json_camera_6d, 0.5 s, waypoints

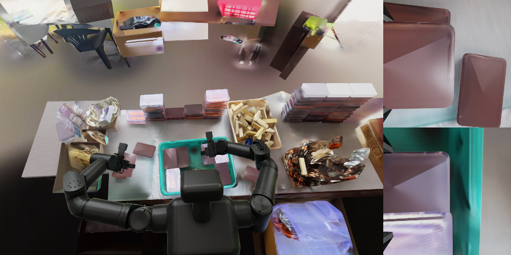R 136 190 1449, 3 27 96, 99 -13 1, 94. L -439 262 1339, 3 28 96, 99 13 -7, 91. Camera 1436, -1 -46 -89
{"right": {"position": [0.136, 0.190, 1.449], "rotation": [-0.126, -0.954, 0.270, 0.992, -0.129, 0.007], "gripper": 0.094}, "left": {"position": [-0.439, 0.262, 1.339], "rotation": [0.144, -0.951, 0.273, 0.989, 0.129, -0.070], "gripper": 0.091}}

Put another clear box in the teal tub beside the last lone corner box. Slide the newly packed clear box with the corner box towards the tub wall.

{"right": {"position": [0.279, 0.202, 1.319], "rotation": [-0.482, -0.848, 0.222, 0.874, -0.446, 0.194], "gripper": 0.106}, "left": {"position": [-0.275, 0.231, 1.229], "rotation": [0.054, -0.961, 0.270, 0.998, 0.047, -0.033], "gripper": 0.074}}
